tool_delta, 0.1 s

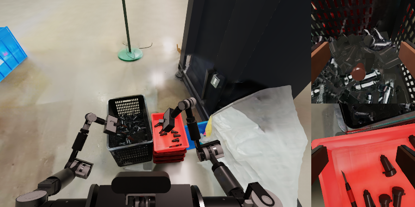R 39 973 626, -42 91 3, 8 0 100, 62. L -244 1085 684, 77 64 3, 4 0 -100, 62. Camera 1415, 0 75 67, 100 0 0

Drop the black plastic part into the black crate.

R500500500500500500501 L511499491500500500500
